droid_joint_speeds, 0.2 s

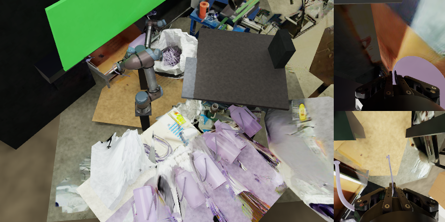R joints 27 -105 -126 -40 122 -57, -213 123 342, -47 -25 -85, -3 -96 29, 6. L joints -11 -233 79 -160 149 158, 19 868 127, -91 -20 -37, 41 -36 -84, 8. Camera 122 -1442 2481, 4 45 -89, 100 -8 1

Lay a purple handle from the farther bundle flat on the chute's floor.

[0.26, -0.68, 0.51, 0.74, -0.71, -0.46, 1.00, 0.00, 0.00, 0.00, 0.00, 0.00, 0.00, 1.00]
